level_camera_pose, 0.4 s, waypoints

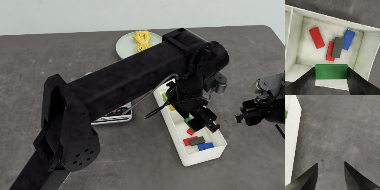R 286 509 394, -19 73 65, 96 0 27, 36. L 125 512 350, 19 98 0, 48 -9 -87, 42. Camera 609, 0 76 65, 100 0 0
R571627348481573565596500527036 L531628337519598500548491413042

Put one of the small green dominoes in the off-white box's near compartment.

L537641336517598501549492413000
